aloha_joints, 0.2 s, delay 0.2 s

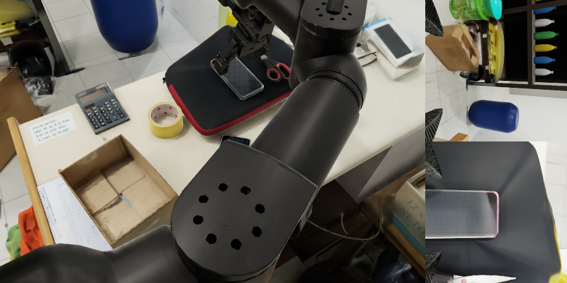R joints -95 -65 91 -60 -67 71 23, 511 -589 100, 29 -4 -96, 5 -100 5, 95. L joints -2 11 2 -119 10 42 -6, 594 234 95, 95 -15 -27, -15 -99 0, 95. Camera -89 -157 723, 53 -31 -79, -51 -86 0
[-0.030, 0.189, 0.042, -2.079, 0.172, 0.724, -0.111, 1.00, -1.656, -1.135, 1.586, -1.050, -1.163, 1.231, 0.397, 1.00]

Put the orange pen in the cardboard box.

[-0.030, 0.189, 0.042, -2.079, 0.172, 0.724, -0.111, 1.00, -1.770, -1.134, 1.605, -1.065, -1.095, 1.313, 0.469, 0.36]
